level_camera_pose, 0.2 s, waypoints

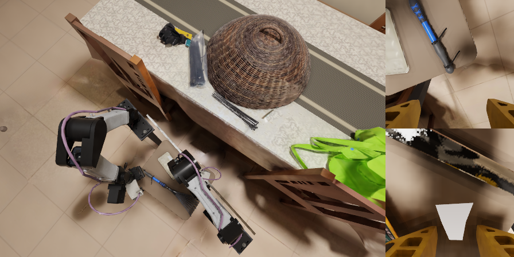R 38 1103 -76, -1 100 -2, 94 0 -35, 35. L -286 919 -21, 4 100 -6, -85 0 -53, 60. Camera 809, 0 97 24, 100 0 0
R509776231499600498594500465035 L428730245504600494415500447060

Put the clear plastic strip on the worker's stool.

R508767233501600496594498465036
